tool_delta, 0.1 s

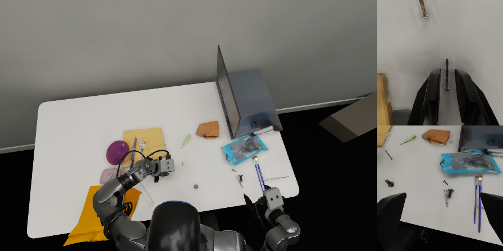R 255 825 77, -33 60 73, 93 6 37, 82. L -81 1008 182, 50 87 3, 9 -2 -100, 16. Camera 1020, 1 93 38, 100 -1 0

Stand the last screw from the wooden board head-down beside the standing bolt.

R500500500 L500496497502490499501
